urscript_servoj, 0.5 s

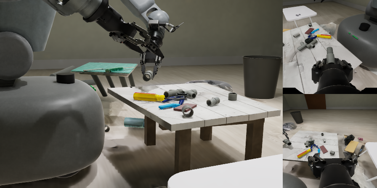R joints -111 78 73 135 16 -35 -42, 295 -337 389, 78 22 -59, 25 -97 -3, 97. L joints 152 55 -73 -70 -53 -29 53, 413 101 267, -31 -63 -71, -90 44 0, 34. Camera 46 -1171 459, 25 95 -19, 97 -26 0
servoj([-1.9372, 1.3656, 1.2763, 2.3581, 0.2812, -0.6126, -0.7410]) # right
rq_move(0) # right
servoj([2.6531, 0.9545, -1.2725, -1.2186, -0.9279, -0.4998, 0.9234]) # left
rq_move(166) # left

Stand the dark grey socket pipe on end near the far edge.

servoj([2.4940, 0.9383, -1.2505, -1.3799, -0.7199, -0.3990, 0.7854]) # left
rq_move(182) # left
